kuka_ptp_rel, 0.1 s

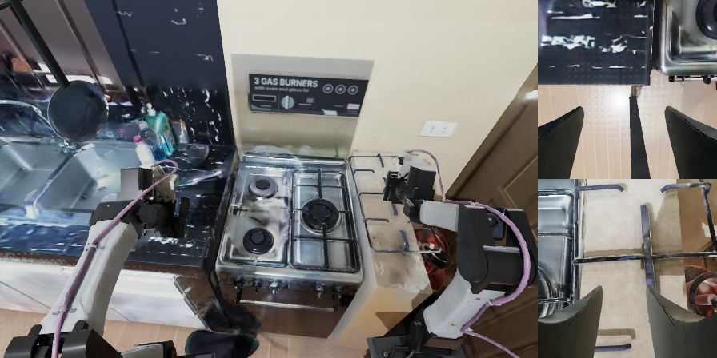R joints -11 98 50 19 -1 1, 453 -391 97, 86 -14 -48, -18 -98 -3, 41. L joints 0 74 67 -49 6 9, 307 301 189, 56 -9 -82, -17 -98 -1, 75. Camera -114 51 821, 67 -3 -74, -8 -100 -3

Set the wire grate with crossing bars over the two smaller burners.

R: PTP_REL {A1 -0.85, A2 1.42, A3 0.21, A4 0.70, A5 -0.78, A6 -0.67}
R: GRIP(41.9)
L: GRIP(75.7)
